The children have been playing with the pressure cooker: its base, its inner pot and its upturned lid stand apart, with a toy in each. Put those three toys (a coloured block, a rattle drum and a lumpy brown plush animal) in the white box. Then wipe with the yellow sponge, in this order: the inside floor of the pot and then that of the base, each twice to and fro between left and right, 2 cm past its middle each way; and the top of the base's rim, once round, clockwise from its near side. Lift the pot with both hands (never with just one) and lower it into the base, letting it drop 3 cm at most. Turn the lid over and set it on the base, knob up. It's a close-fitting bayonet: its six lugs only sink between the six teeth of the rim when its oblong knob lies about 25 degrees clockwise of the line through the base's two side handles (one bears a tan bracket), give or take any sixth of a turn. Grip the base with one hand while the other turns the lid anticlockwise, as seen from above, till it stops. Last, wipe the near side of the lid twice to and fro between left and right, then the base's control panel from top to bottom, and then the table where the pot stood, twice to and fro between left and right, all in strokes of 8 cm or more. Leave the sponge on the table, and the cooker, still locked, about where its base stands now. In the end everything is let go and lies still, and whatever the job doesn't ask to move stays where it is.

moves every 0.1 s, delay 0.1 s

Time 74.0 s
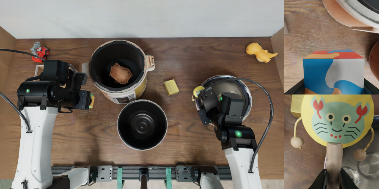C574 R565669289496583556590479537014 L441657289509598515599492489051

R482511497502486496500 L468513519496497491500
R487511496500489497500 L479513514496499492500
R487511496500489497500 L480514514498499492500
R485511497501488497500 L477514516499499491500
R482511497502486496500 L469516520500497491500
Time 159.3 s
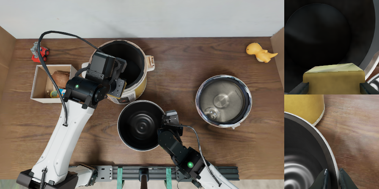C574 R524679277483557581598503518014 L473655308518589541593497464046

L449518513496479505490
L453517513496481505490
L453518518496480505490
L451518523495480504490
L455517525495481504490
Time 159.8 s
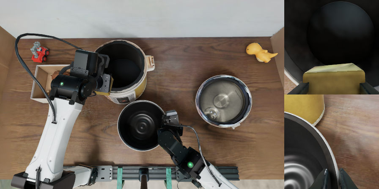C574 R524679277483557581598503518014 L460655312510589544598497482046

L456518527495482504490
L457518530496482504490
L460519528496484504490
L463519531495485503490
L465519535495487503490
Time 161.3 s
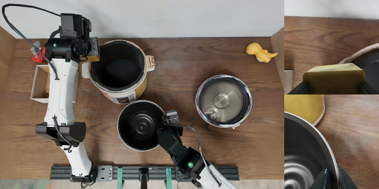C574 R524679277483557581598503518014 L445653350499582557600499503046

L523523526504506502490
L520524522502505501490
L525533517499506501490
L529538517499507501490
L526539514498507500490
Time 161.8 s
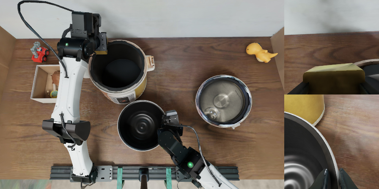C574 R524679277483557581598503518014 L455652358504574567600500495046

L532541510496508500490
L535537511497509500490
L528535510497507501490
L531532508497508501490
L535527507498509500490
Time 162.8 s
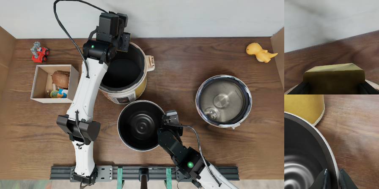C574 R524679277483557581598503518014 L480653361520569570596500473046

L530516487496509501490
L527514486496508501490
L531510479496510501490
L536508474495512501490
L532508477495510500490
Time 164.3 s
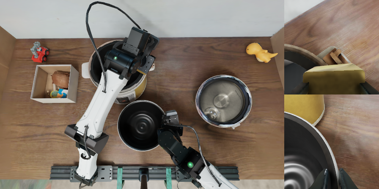C574 R524679277483557581598503518014 L505654332531583547583500444046

L488516465487501511490
L487513472490500510490
L481514476493498507490
L472518478495495505490
L468517478495494505490
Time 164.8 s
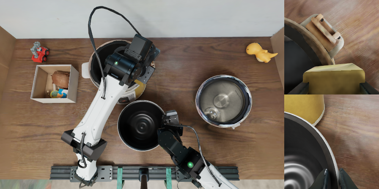C574 R524679277483557581598503518014 L502655320527589536581500441046

L463518478495492505490
L458519482496489504490
L461517487496489504490
L456517489496486504490
L452519491496484504490
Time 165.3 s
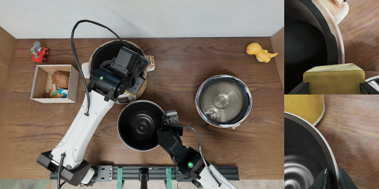C574 R524679277483557581598503518014 L493655310525590537583499445046

L457517493496485504490
L452517497495483504490
L450519500495481504490
L454517500496483504490
L451515503497481504490
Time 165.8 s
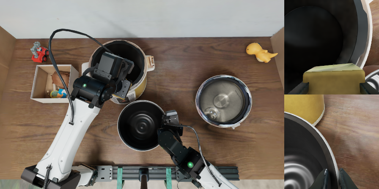C574 R524679277483557581598503518014 L479655307521589539590498457046

L448514506497479504490
L451513507497480504490
L448494509503480503490
L448474509508480501490
L456474502507485501490
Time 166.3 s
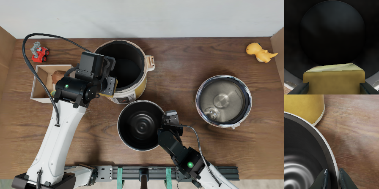C574 R524679277483557581598503518014 L464654309513589544597498475046

L470479497504490501490
L481490494500495501490
L485497496498496501490
L485498497498497501490
L487496497
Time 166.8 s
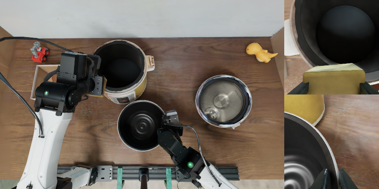C574 R524679277483557581598503518014 L456647307509587548599499483046

L487496497499499501490
L488496496
L490497499
L492498500
L493499501
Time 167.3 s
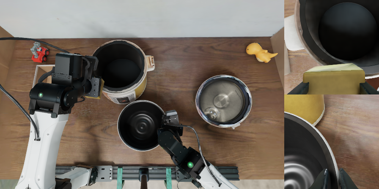C574 R524679277483557581598503518014 L454646305509588547598499483046

L493500502
L492499502
L492500502
L494500502
L497501501
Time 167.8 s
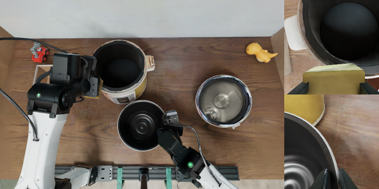C574 R524679277483557581598503518014 L453645305509588547599499484046

L499501501
L499502501
L499502501
L499502501
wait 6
L495508493498500500490
L490515484496500500490
L481520475496498500490
L477518471498498499490
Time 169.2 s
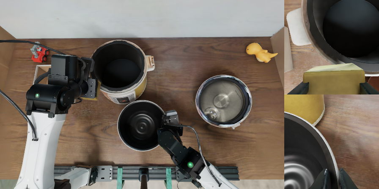C574 R524679277483557581598503518014 L449648303507589544599499486046

L482511476
L485517479500499499490
L487527481499499499490
L485534480497498499490
L487537483497499499490
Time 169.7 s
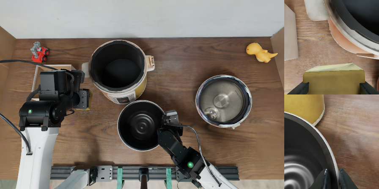C574 R524679277483557581598503518014 L440656295504590544600499492046

L490540487498499499490
L493542488497500499490
L495544488496500499490
L496544490496500498490
L496545491496499498490
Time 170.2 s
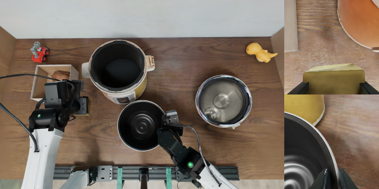C574 R524679277483557581598503518014 L434672292502591541600500496046

L498533492497500498490
L499536491496500498490
L499541493496500498490
L498549490495500498490
L498552489494500498490
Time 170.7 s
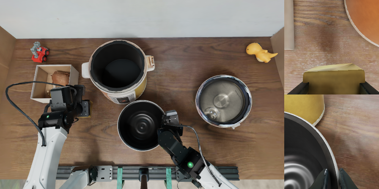C574 R524679277483557581598503518014 L432686292501591541600499498046

L498551489494500499490
L499547489494500499490
L499544488495500499490
L498540489496500499490
L499536489495500500490
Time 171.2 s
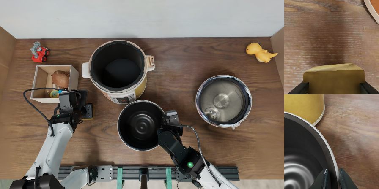C574 R524679277483557581598503518014 L429702291501592539600499500046

L500532489495500500490
L501527490497500500490
L501524490
L501519489497500500490
L501514492
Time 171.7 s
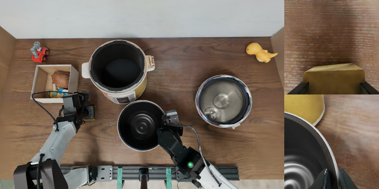C574 R524679277483557581598503518014 L429710291500592539600500500046

L501512493498500500490
L501510496499501499490
L501509497
L501508497499501499490
L501507497
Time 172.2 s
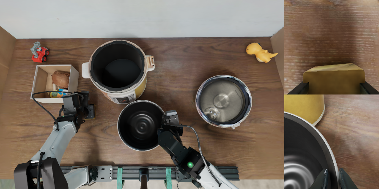C574 R524679277483557581598503518014 L429711293500591541600500500046

L502508496
L502508495
L502508495
L502508495
L502508495
L502507494
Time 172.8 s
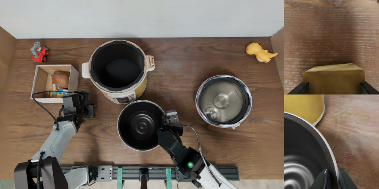C574 R524679277483557581598503518014 L428711293500591542600500500046

L502507494
L502507494
L502507494
L502507494
L502507494
L502507494
L502507494
L502504496
L501501498
L501500498498500499531
L501500498498500499531
L501498500499500500517
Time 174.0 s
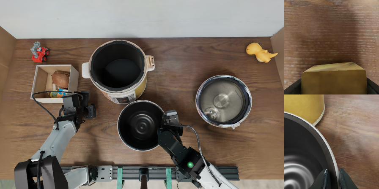C574 R524679277483557581598503518014 L428712293501591540600499499066

L500495502
L499482504503499500500
L499470505504499501500
L499454505507495502500
L499443506509491504500
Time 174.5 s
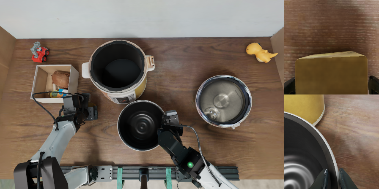C574 R524679277483557581598503518014 L429711289502593536600499500075

L507448497510487505500
L515457490510485506500
L513470490508487505500
L517471484509484505500
L523467479511483505500
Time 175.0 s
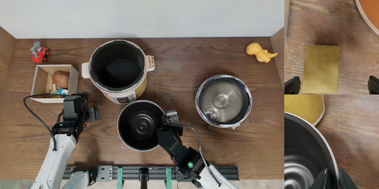C574 R524679277483557581598503518014 L434694286494589544600502510075

L531451480519482503492
L531441485525480501492
L527449486523482500485
L523455488522484499489
L521458489521486498495
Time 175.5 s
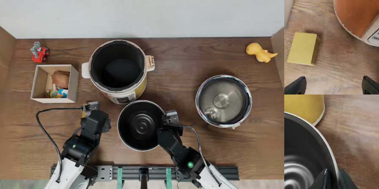C574 R524679277483557581598503518014 L451681277486581557598504518060

L512465494517488497500
L515468494518490496492
L521470489519493497492
L527470487520495497500
L517472494518493496500
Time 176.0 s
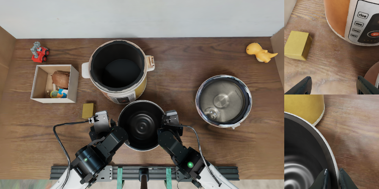C574 R524679277483557581598503518014 L461674270485572567598502520050

L514477496516494497495
L513482495513497498495
L515484494512499498500
L513484495511500498500
L511484497510500498500
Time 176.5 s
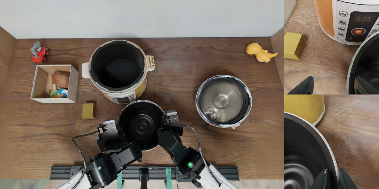C574 R524679277483557581598503518014 L468673265484565574598502519046

L509484498509499498500
L509485498508500498500
L509485498508500497500
L509485498508500497500
L509486498508500498500
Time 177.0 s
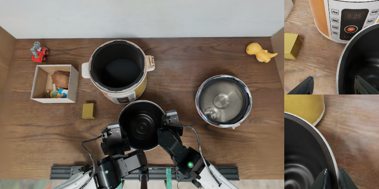C574 R524679277483557581598503518014 L472673263485563577599502517046

L508486500507500497500
L505485502507500497500
L503484503506499497500
L503485502506500497500
L504485502506500497500
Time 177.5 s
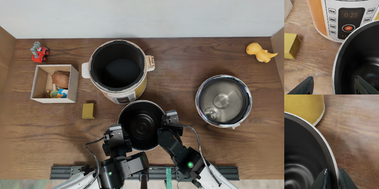C574 R524679277483557581598503518014 L473673262485562577599503516046

L503486502506500497500
L502488502505499497500
L500491502504499498500
L500495501
L500497500
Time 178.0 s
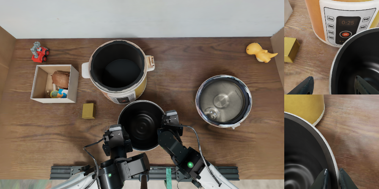C574 R524679277483557581598503518014 L474669263486558580599500517046

hold
hold
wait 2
L496514501497501503500
L492524501495502505500
L490528500494502507500
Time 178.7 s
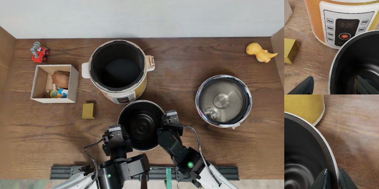C574 R524679277483557581598503518014 L474669263487557581599498517046

L488531502494502507500
L492530504495501504500
L491527502495501505500
L492525502495501505500
L492523502495501505500
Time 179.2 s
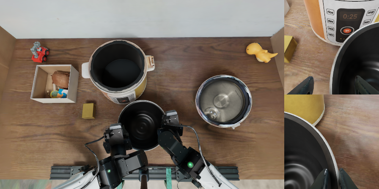C574 R524679277483557581598503518014 L473676265488558580599499516046

L492523502495501505500
L492521501495501505500
L496515503498500503500
L499510505501499500500
L498510504
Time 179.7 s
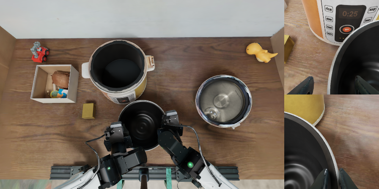C574 R524679277483557581598503518014 L474678266489558581599497515046

L493511502499499504500
L491512501498499505500
L491512501498499505500
L491512501498499505492
L492512500498499505492
L494509500498500504483
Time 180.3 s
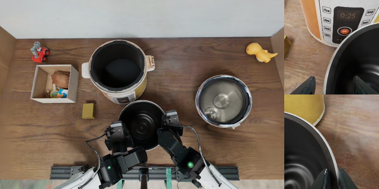C574 R524679277483557581598503518014 L474679267489557581599496516040

L497505500499500502483
L498503500499500501483
L499502500499500501484
L498502499499500501487
L498502498499501502489
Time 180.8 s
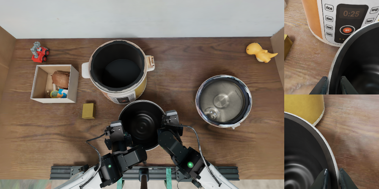C574 R525679278484557581598503517014 L473680268488557581598495518015

L500503497498503504490
L500503497498503505494
L499503498498503504494
L499502498498503504494
L499502498498503504490
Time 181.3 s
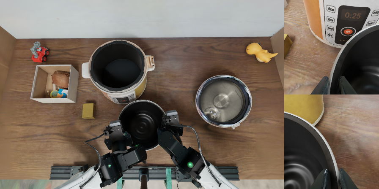C574 R525679278484557581598504517014 L473680268488557581598494519014

L499502498498503504490
L499502498498503504490
L499502498498503504490
L499502498498502504490
L499502498498503504490
L499502498498502504490
L499502498498502504490
L499502498498503504490
L499502498498503504490
L499502498498503504490
L499502498498502504490
R497480502502500501490 L503486500500503501490
R494459504505502504490 L508469502501503499490
R495443504506502504490 L508454503502504498490
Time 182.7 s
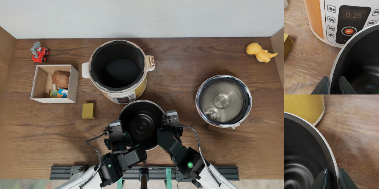C574 R524680277484558580598505517014 L473680267487558580598496519014

R497427507509503503490 L509440506506504496490
R498414508511503503490 L508428507508504495490
R499429509511503504490 L508442506508504495490
R500427508511504504490 L508439506508504495490
R501421505510503503490 L508434504507504496490
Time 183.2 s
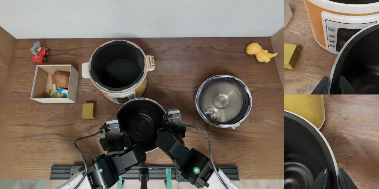C574 R524665276485560579599505515014 L472665268487559580599499517014

R500429506510503504490 L509443504507504495490
R500427507511503503490 L508441505507504495490
R500424507509503503490 L506438504505505497490
R499413509509502503490 L506426505505505497490
R497413514509500502490 L504426510505506498490
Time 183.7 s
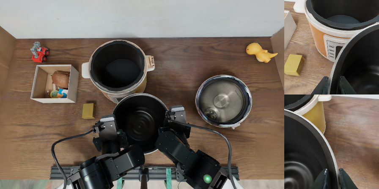C574 R524646275487559580599504514014 L472646268488558581599499515014

R493419517508498501490 L503431513504507499490
R490427525508497501490 L499440521504506499490
R488435531507497500490 L497446526504506498490
R486447536507497500490 L495458530504505499490
R486455538507497501490 L495465532504505499490
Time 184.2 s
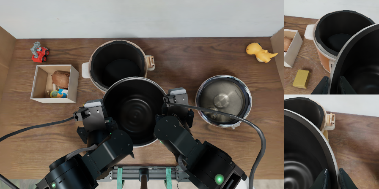C574 R519624284486557581599503515014 L467624277487556582599499516014

R487461535507497502490 L497470530504506499490
R485464537508497502490 L495473531505505499490
R485465539508497502490 L494474532506505499490
R485467539508497502490 L495475532506504498490
R485470540508497502490 L495476533506504498490
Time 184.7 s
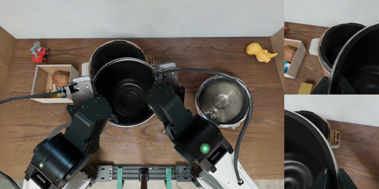C574 R512619299485557581598502517014 L461620291485556581598500519014

R485471541509497502490 L494476534507504498490
R485471540509497502490 L494477534508504498490
R485473540510497502490 L495478533508504497490
R485473540510497502490 L495479534509503497490
R486473539510497502490 L495478533509503497490
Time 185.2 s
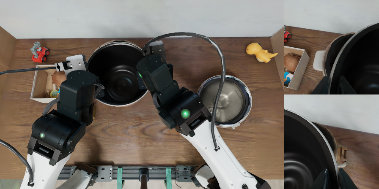C574 R505621316482557580598502521014 L453621305481556581598502522014

R486474540510497502490 L495480533509503496490
R487474538511497502490 L496479531510503497490
R489474534511498502490 L497478528510503497490
R495470523511498502490 L502475518510503497490
R497469519511499502490 L504475515510503497490
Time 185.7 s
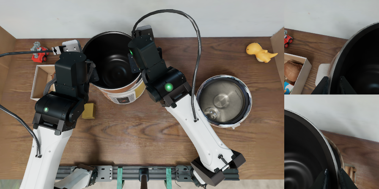C574 R498625330479557579597502524014 L447625318478556580597503525014

R499466518512499502490 L505475514510503496490
R499466518512499502490 L504476515510503496490
R499468516511500502490 L504478513509503497490
R500466514511500502490 L505477512509504496490
R502464511511500502490 L506476508509504496490
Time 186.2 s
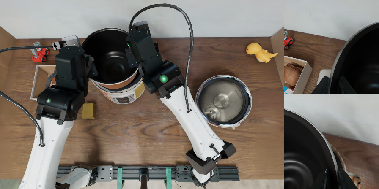C574 R495627336478557579597502526014 L445627323476555580596503527014

R504465509511500501490 L507477507509504496490
R506467508510500501490 L507478507509504496490
R506470509509500500490 L507479507509503496490
R506472510509500500490 L506481507508503496490
R506472508509500501490 L506480506508503496490
